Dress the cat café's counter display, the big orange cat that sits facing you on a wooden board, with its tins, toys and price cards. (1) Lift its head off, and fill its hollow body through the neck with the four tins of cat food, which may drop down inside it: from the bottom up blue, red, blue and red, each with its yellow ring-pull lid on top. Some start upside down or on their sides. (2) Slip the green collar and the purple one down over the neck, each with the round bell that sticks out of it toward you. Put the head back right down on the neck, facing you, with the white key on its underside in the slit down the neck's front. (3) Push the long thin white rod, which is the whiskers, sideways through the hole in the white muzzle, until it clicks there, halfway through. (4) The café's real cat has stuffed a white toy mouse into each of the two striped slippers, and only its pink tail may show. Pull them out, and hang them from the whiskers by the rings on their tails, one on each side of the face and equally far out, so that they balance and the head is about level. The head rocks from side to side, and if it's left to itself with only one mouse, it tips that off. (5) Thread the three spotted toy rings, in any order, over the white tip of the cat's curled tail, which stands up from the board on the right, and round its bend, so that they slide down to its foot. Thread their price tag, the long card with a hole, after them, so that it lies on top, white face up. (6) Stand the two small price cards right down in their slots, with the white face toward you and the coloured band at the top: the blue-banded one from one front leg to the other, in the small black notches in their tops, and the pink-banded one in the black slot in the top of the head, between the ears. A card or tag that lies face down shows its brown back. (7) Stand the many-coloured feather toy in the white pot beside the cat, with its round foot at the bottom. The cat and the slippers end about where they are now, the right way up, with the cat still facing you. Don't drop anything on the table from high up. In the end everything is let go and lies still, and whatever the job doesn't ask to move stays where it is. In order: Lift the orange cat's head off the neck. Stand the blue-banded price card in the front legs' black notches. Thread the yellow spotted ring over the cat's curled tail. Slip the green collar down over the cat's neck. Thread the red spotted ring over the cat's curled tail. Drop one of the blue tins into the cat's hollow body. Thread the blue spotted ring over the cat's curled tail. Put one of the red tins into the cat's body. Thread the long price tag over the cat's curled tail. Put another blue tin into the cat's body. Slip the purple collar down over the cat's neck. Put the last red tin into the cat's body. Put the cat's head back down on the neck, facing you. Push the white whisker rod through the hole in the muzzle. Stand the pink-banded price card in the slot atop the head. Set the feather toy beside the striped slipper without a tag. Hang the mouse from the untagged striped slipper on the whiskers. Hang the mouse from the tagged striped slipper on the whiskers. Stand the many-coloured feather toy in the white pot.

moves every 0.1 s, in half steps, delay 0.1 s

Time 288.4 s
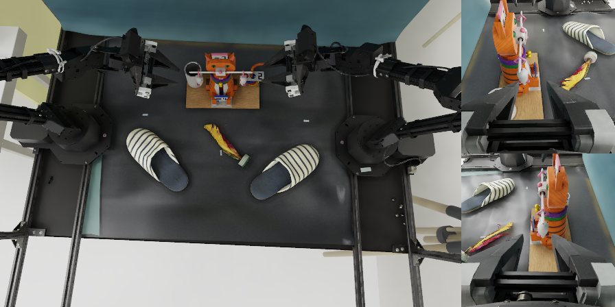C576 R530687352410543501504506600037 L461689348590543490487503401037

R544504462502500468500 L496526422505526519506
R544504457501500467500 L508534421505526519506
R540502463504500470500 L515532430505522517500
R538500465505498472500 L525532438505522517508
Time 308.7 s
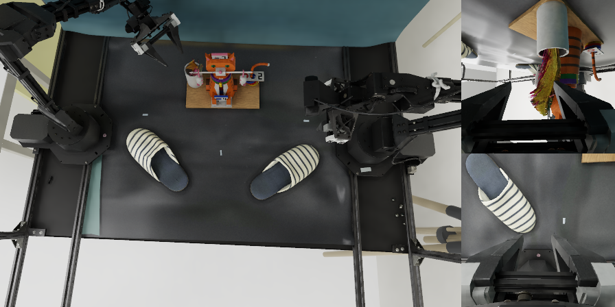C576 R560680315474597502507500600037 L458698375555563445571498570057

L496492501
L497496503
L497498503
hold
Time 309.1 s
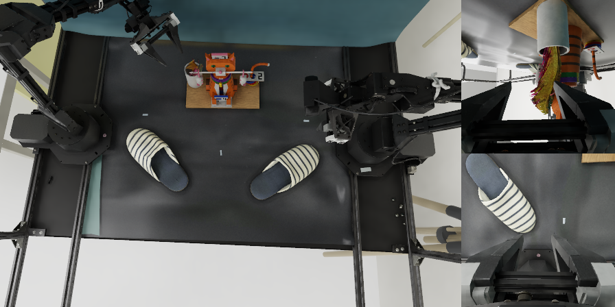C576 R560680315474597502507500600037 L458698375556563445571498570057

hold
hold
hold
hold
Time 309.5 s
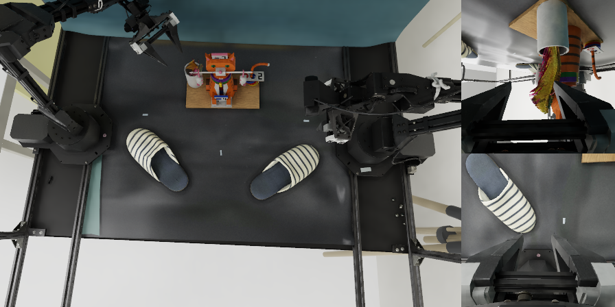C576 R560680315474597502507500600037 L458697375556563446571498570057

hold
hold
hold
hold
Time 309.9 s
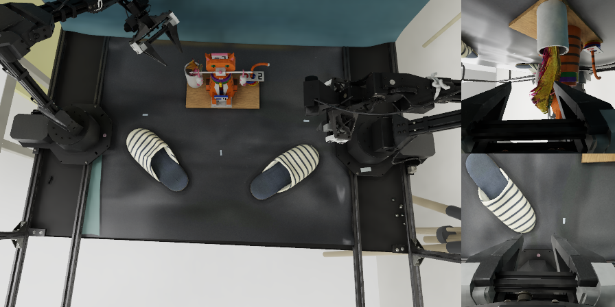C576 R560680315474597502507500600037 L458697375556563446571498570057

hold
hold
hold
hold
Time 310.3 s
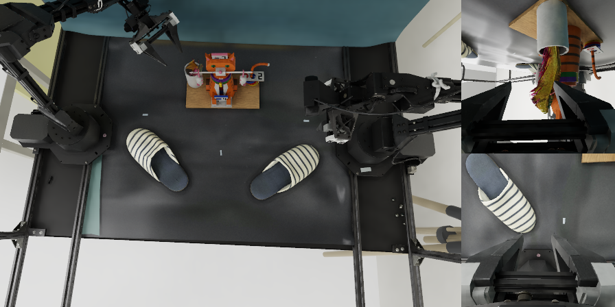C576 R560680315474597502507500600037 L458697375556563446571498570057

done
